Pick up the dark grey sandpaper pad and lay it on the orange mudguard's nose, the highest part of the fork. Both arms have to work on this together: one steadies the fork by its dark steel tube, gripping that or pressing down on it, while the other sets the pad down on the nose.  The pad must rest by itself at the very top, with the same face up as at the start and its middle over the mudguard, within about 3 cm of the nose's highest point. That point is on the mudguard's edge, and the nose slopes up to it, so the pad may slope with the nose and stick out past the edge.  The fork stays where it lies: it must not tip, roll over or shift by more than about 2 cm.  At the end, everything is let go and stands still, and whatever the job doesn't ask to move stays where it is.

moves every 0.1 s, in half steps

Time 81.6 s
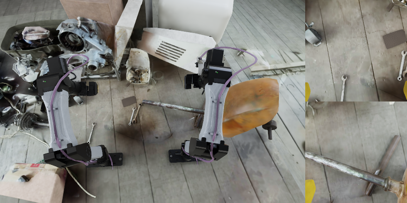C562 R551657360500587549600498503095 L414658352499588547600499504095

R488510509498490499490
R478520515498480499490
R461534526496468501494
R445542536496456501500
R434544542497448501500
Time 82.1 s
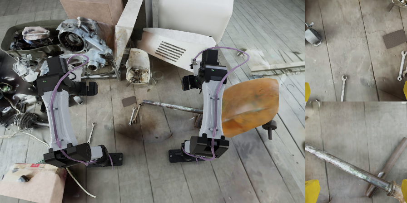C562 R546663363494589544599498517085 L414658352499588547600499504095

R430542543499446502500
R428540540501444504500
R427538540502444505500
R423540537502442505500
R420538535504442508500
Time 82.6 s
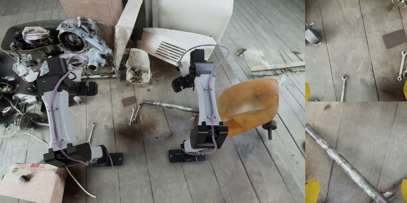C562 R534672369480591537588500547085 L414658352499588547600499504095

R418538533504442508500
R418536533504442508500
R415538529503444510500
R414536527503444510500
R415534523505444510500
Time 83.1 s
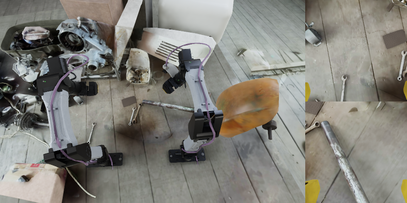C562 R520681375467591527568503573085 L414658352499588547600499504095

R414532521504446512500
R414530521504446512500
R412528522505448515500
R412526522507448515500
R410522519507448515500
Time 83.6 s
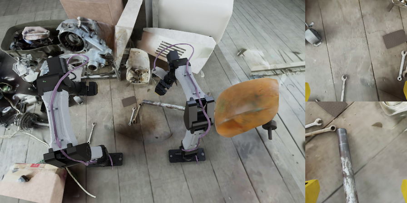C562 R505690378458590514543506590085 L414658352499588547600499504095

R411522517507450517500
R410524515507450517500
R411526511505452517500
R412528509505454517500
R413528507504454518500
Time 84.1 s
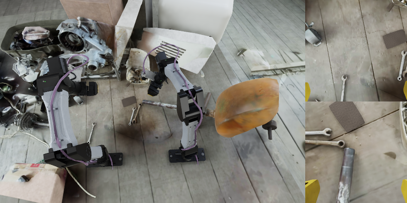C562 R490698381451587503516506599085 L414658352499588547600499504095

R414530503502456518500
R415532502502456520500
R414532497502458520500
R419532495502460520500
R422530492500462519500
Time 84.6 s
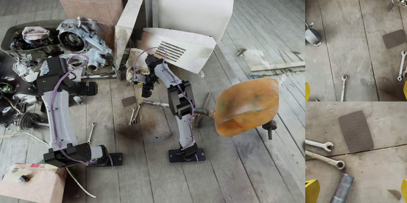C562 R476707382446584491491505600085 L414658352499588547600499504095

R429528492500466519500
R438524491498470516500
R455516488497478514500
R462512489497480514500
R464508487497482514500
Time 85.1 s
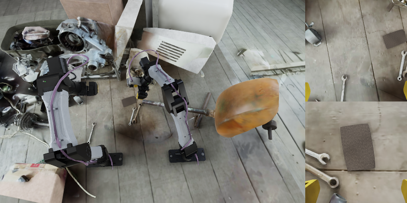C562 R468712382444581485477502597085 L414658352499588547600499504095

R464510489496484511500
R466510488496486511500
R469510487494486511500
R473510486494488511500
R477506488495490509500
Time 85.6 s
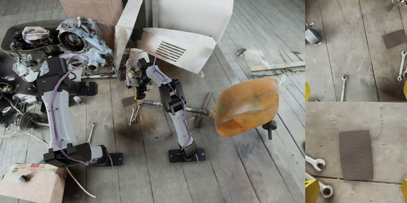C562 R464715382443580482471501596085 L414658352499588547600499504095

R477506486493490508500
R475506487493490508500
R477506486493490508500
R483504483491492507500
R486502485491494507500
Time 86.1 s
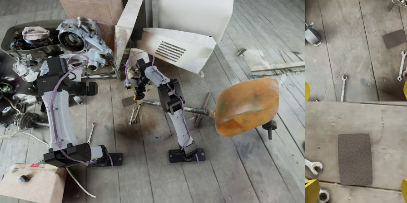C562 R462716382442580481469500595085 L414658352499588547600499504095

R488500485492494506500
R488500485492496506500
R490500486492496506500
R490500486492496506500
R491500484492496506500
R491500484492496506500
R491500484492496506500
R491500484492496506500
R491500484492496506500
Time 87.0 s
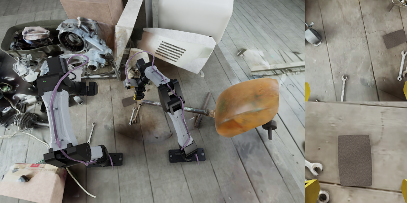C562 R462716382442579481468499595085 L414658352499588547600499504095

R490502486492496504500
R493504489493496502500
R496504492
R499500496
R501498496
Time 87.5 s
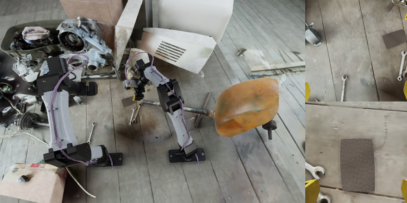C562 R461716381441578478466501594085 L414658352499588547600499504095

hold
hold
hold
hold
hold
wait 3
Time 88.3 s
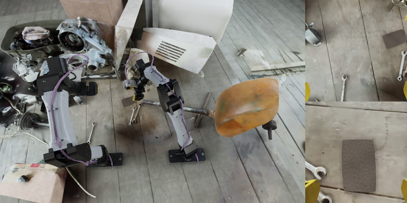C562 R461716381441577477466502594085 L414658352499588547600499504095

hold
hold
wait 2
R490520499500500500494
R479540495500500500494
R470566489
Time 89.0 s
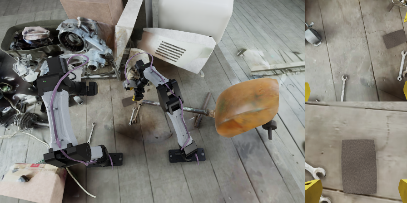C562 R460718380441577477466502594079 L414658352499588547600499504095

R466582484
R474566489
R480558497
R482546504
R486544504502504501500
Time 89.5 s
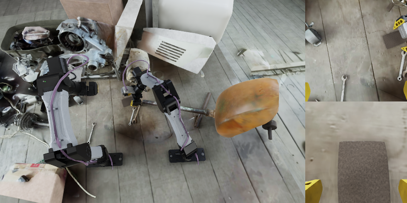C562 R456730377441577475465503594079 L414658352499588547600499504095

R485544499
R489542496
R493532495
R496532494501502498500
R498534493
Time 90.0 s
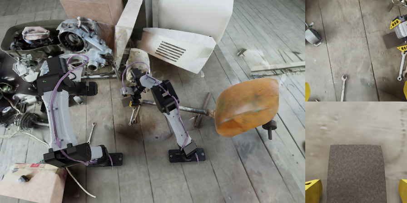C562 R453732378439576477465500594079 L414658352499588547600499504095

R501520492
R503504491498502493500
R506504489498502493500
R505506491498502493500
R503506492498502493500
R503506492498502493500
R505506493498502493500
R505506493498502493500
R505506493498502493500
R505506493498502493500
R505506493498502493500
R505506493498502493500
R505506493498502493500
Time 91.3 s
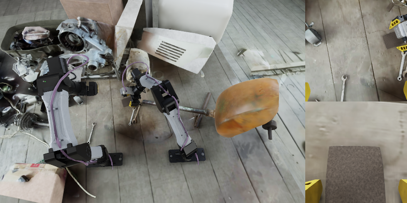C562 R453732378439576477465500594079 L414658352499588547600499504095

R505506493498502493500
R505506493
R505506493499500496495
R505508493499500496495
R506508494499500496490
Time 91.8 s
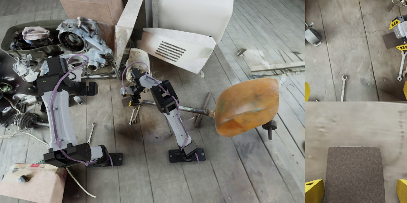C562 R453732378439576477465500594073 L414658352499588547600499504095

R506508494499500496490
R507508492498500495490
R507508492498500495490
R507506492498500495490
R507506492497500497490
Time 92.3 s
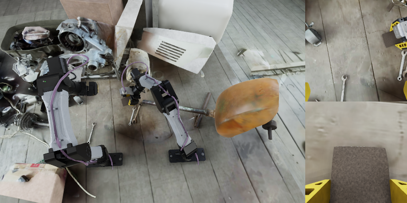C562 R452732378439576478465500594059 L414658352499588547600499504095

R507508492497500497490
R507506492497500497495
R507506492497500497495
R511486500499502497495
R513464505503504497505
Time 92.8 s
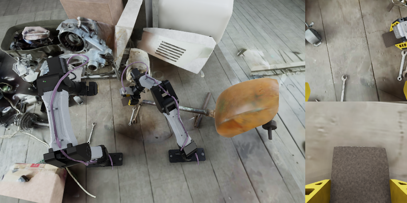C562 R452732378440576478465500594059 L414658352499588547600499504095

R521438514505508498500
R527412525510512497500
R522412529510512501500
R524394540518514504500
R532388547519518507500
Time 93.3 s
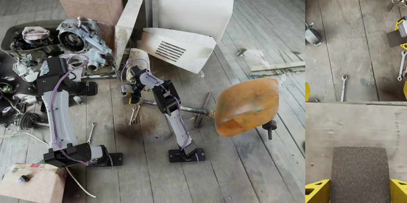C562 R456725378443579480470503595059 L414658352499588547600499504095

R535400546518516504500
R540394548520518505500
R545392548520520505500
R536410536516516503500
R542404538518518504500
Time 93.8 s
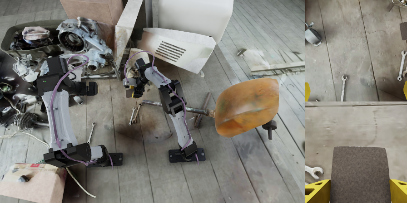C562 R462713383443581488479500598059 L414658352499588547600499504095

R545400539520520505500
R539414535518518504500
R547406536520520505500
R551402535520522503500
R542416532518518504500
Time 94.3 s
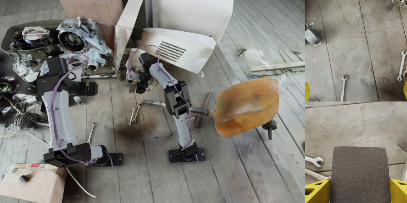C562 R469703386444583497490496599059 L414658352499588547600499504095

R551412531518522502500
R557410531518524502500
R568406528519528500500
R577400527519530500500
R581402524517532500500
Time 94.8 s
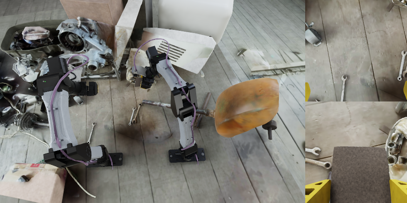C562 R480692389446584509504492600059 L414658352499588547600499504095

R580408520517532500500
R581412516518534498500
R580412514518534498500
R583414510518534498500
R584420509516534497500
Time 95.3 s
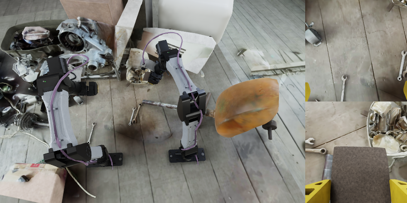C562 R494680390453585522523488597059 L414658352499588547600499504095

R587424507516536497500 L510502508497510501495
R586424503516536497500 L518506515497520503495
R587420501518536498500 L533510527494532504490
R586420497518538498500 L541512534494542504490
R587422495520538497500 L550510539494550504490
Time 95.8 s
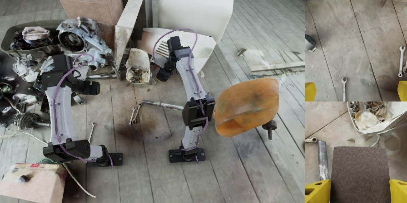C562 R509671389462586533543485589059 L418661356503590543599501490081

R587424495520538497500 L554512538494552504490
R588426491520540497500 L559512536494556504490
R589430489518540496500 L561514532494556504490
R588432486518540496500 L562516528494556504492
R588434485518540496500 L565518525495556502495
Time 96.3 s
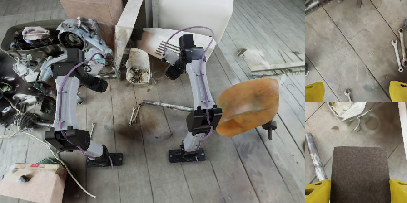C562 R523663385474586544561480576059 L428665364513592537591504458065

R587432482520542497500 L569520522493556502500
R588428478522542497500 L570522523493556502500
R587428476523544495500 L573524522493558502500
R586428473523544495500 L574526518494558500500
R584430472523544495500 L576528514494558500500
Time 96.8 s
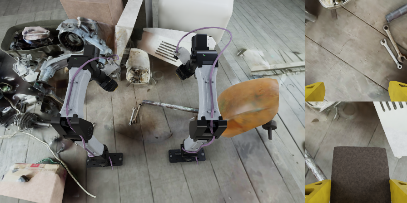C562 R538655380489584552578475558059 L441670370522594527571504429064

R587430471525544496500 L576530512494556498500
R585428469525546494500 L580532509494556498500
R585428464528546493500 L580532509494556498500
R584428462528546493500 L582534508497554497500
R584428460528548493500 L581534505497554497500
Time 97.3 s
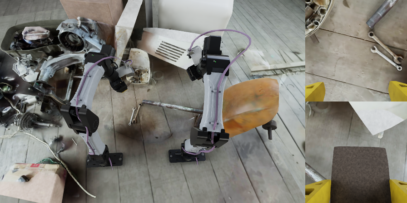C562 R552648372505581558589470534059 L456678373527595516543502410064

R583432457526548492500 L580536503496552494500
R580434458526548492500 L582536503496550494500
R580432454528548493500 L580540503498548493500
R579430451531550492500 L581540499498546493500
R576428446531550490500 L580540495496544492500
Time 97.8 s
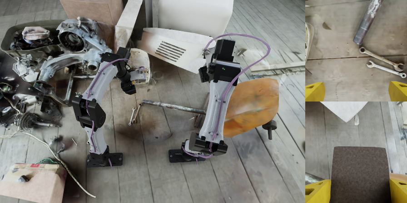C562 R565641363524577559594466505059 L470686374531595506515501401064

R574428446531550490500 L579544492496542494500
R575428444531552490500 L577548491496540494500
R574430441532552488500 L575548491496538492500
R570430440534554489500 L574548488496536492500
R570430435534554487500 L573550486494534492500
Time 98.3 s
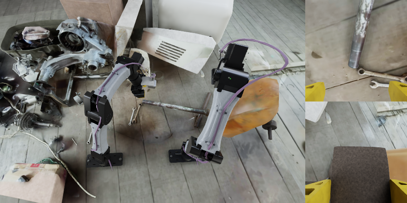C562 R577635353544570556590465474059 L484695373532595497491500400064

R570428435534554487500 L569552484494530494500
R568426433535554485500 L564552482494526494500
R566424434536556483500 L555550481494522494500
R563424431538556482500 L550550479494518494500
R560422432539554480500 L542550479491514495500
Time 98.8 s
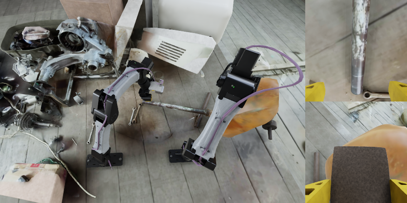C562 R587629341563563546575466444059 L495703371533594494477502403064

R558420433539552480500 L539550480491510497500
R552420442538548477500 L534544482491508497500
R548420449538544477500 L528542482490506499500
R542424453536540477500 L521536482490504499500
R539424456536538477500 L517532483490502499500
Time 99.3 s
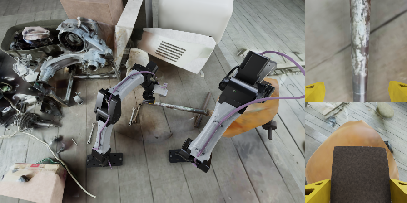C562 R595624331575556534557470424059 L499709370534594493473502404064

R533426461534532476500 L512526483490502499500
R530428464532530475500 L508522484490502499500
R527448478522520480500 L506520483487500500500
R524464492515514486500 L505518480487500500500
R522476499510510489500 L505518480487500500500
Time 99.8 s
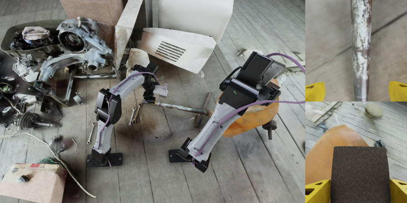C562 R598621328580553529548472417059 L500709370534594494473503404064

R520476503510508489500 L505518480487500500500
R520480503508506490500 L505518480487500500500
R518484502505506491500 L505516480487502500500
R518488504505506493500 L505516480487502500500
R518490504502504494500 L503516480487502500500
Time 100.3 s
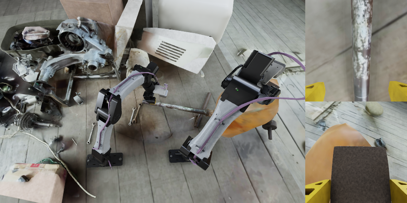C562 R599623329579555527549471417059 L500709371534594494473503404064

R516492503502504494500 L505516480487502500500
R514492503502504494500 L505516480487502500500
R513486500505504491500 L505516480487502500500
R513484498505504491500 L505516480487502500500
R512480496508504490500 L505516480487502500500
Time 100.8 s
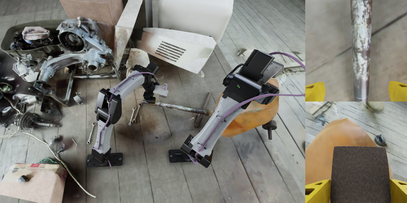C562 R600626330577558525549470418059 L500710370535594493473503404064

R511476498508504488500 L504514482489502500500
R511476498508504488500 L501508485491500501500
R511476498508504488500 L499502491
R512474496508504488500 L498500493
R512474496510504489500 L498500495
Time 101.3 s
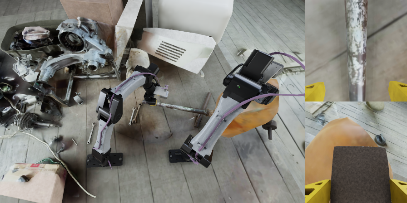C562 R600626330577558525549470418059 L501712369535593490472500404064

R512474496510504489500 L497500497
R511474498508504488500 L497498497
R511474498510504489500 L498500495
R511474498510504489500 L497500497
R511474498510504489500 L497500497
R511474498508504488500 L497500497
R511474498510504489500 L497500497
R511474498510504489500 L497500497
R511474498508504488500
R511474498508504488500
R511474498508504488500
R511474498508504488500
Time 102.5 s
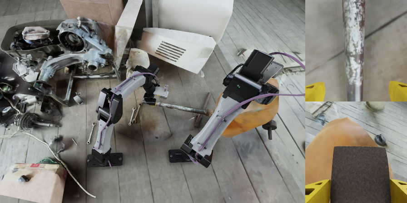C562 R600626330577558525549470418059 L501712368534593488473498404064

R511474498510504489500
R510476497508504490500
R507480498507502492500
R505484498506502494500
R505484498506502494500
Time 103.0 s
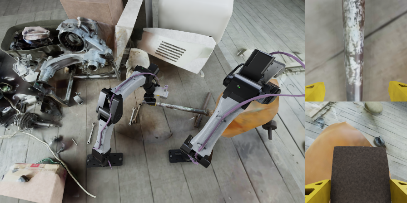C562 R600625330579556525548470417059 L501712368534593488473498404064

R503484497505502493500
R503486497505502493500
R503486497505502493500
R503486499506500494500
R503486499506500494500
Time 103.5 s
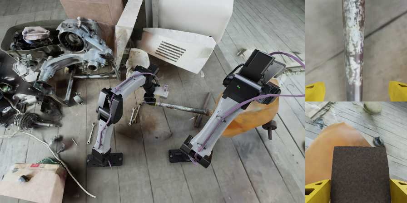C562 R601625330579556525547470417059 L501712368534593488473498404064

R503486499506500496500
R503486499504500495500
R502486501504500495500
R502486501504500495500
R514488507504500495500 L508516501
R525488513 L515534501
R539492522503502497500 L522552499
R546496531 L525566496
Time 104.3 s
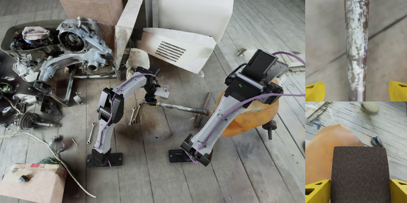C562 R604625330580556522545469416059 L502715368534593488473498404064

R547496534 L524566492
R546494531508496496500 L521560495
R543492528508496496500 L518546498503500499495
R542496530506496496500 L515536499504500499495
R540502531505494498500 L509524499503500499490
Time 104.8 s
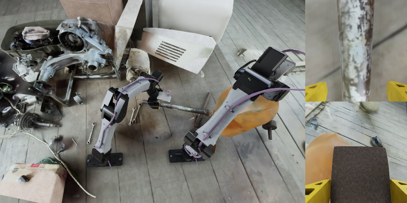C562 R612628334579557521544469416059 L506724367534593488473497404058

R537502528506494496500 L505518498502500501490
R532508522506496496500 L501514498502500501490
R530512523506496496500 L499514496499500502490
R526512522506496496500 L498514493499500502490
R521508518508496496500 L498514493499500502490
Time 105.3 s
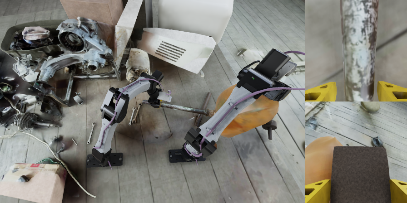C562 R617632336579558521545469416059 L506724368535593489473499404041

R516498514508496496500 L498512493499500502490
R511496512508496494500 L498512493499500502490
R509498512506496494500 L498512495499500502490
R507500509506496496500 L499512497501500503490
R506504506503496497500 L499512497501500503495
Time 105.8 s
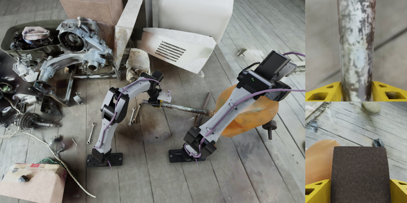C562 R619633337580556522545470416059 L506725367535593488473498404030

R506508506 L499512497502500501495
R504510506 L499512497502500501495
R505512504 L499512497501500503505
R505512504 L499512497
R506512502 L499512497
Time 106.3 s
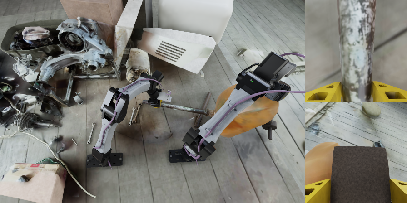C562 R619633338581554524545471416059 L506725367535593488473498404030

R504512501 L499512497
R504512501 L499512497
R504512501 L499512497
R504512501 L499510497
R504512501 L499510497
R504512501 L499510497
R504512499 L499510497
R503512499 L499510497
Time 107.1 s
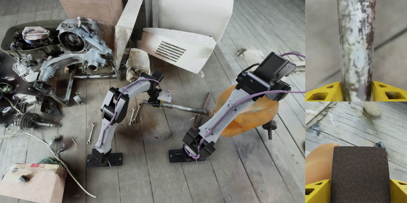C562 R619633338581554525546471416059 L506725367535593488473498404030

R503512499 L499512497
R501512498 L499510497
R501512496 L499510497
R501512496497502503526 L499510497
R501512496497502503526 L499510497
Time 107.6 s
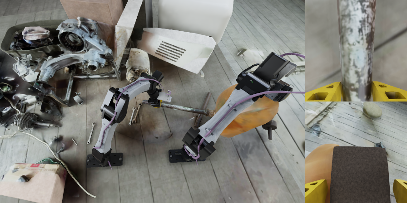C562 R619634339581554525546471416076 L506725367535593488473498404030

R501510498497502503516 L499510497
R499508497 L499510497
R499508497 L499510497
R499508497 L499510497
R494486498 L499510497502500501516
R490466499 L499510497502500501516
